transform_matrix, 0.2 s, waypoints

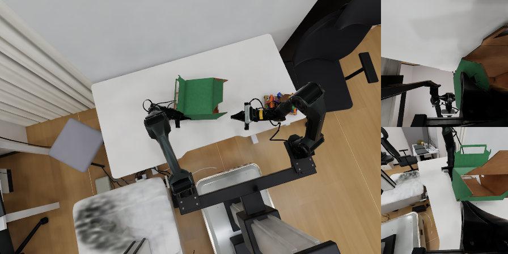R 245 -49 169, 30 83 -47, 94 -34 -1, 0. L 339 172 49, -29 -77 -57, 94 -35 -1, 3. Camera 42 257 1255, 20 -6 -98, -29 -96 0
right matrix: 0.166 0.940 0.297 0.245 0.440 -0.340 0.831 -0.049 0.882 -0.007 -0.471 0.169; gripper: 0.000
left matrix: 0.189 0.938 -0.292 0.339 0.536 -0.348 -0.769 0.172 -0.822 -0.011 -0.569 0.049; gripper: 0.003

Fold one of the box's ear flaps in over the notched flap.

right matrix: 0.170 0.942 0.288 0.250 0.441 -0.335 0.833 -0.024 0.881 -0.015 -0.472 0.157
left matrix: 0.188 0.937 -0.293 0.339 0.537 -0.348 -0.768 0.172 -0.822 -0.013 -0.569 0.049; gripper: 0.000
